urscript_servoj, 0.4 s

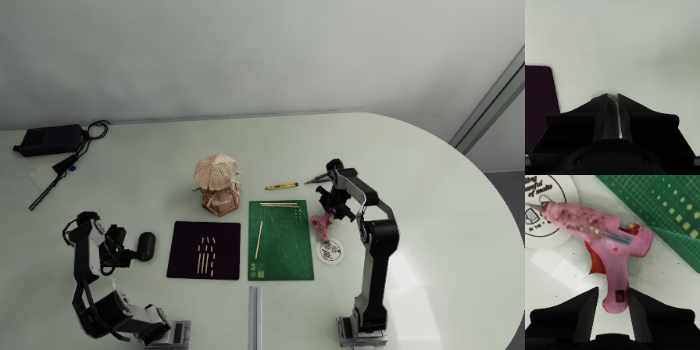R joints 4 120 81 -50 0 54, 378 -263 33, 0 0 -100, 77 64 0, 32. L joints 36 85 54 -59 -1 36, 192 428 95, -1 0 -100, 2 100 0, 12. Camera -106 -19 1015, 56 0 -83, -2 -100 -2
servoj([0.0716, 2.0977, 1.4058, -0.8724, -0.0081, 0.9445]) # right
rq_move(161) # right
servoj([0.6229, 1.4834, 0.9381, -1.0254, -0.0100, 0.6364]) # left
rq_move(221) # left

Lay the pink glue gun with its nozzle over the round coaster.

servoj([0.0714, 2.1191, 1.3954, -0.8432, -0.0083, 0.9681]) # right
rq_move(255) # right
rq_move(220) # left
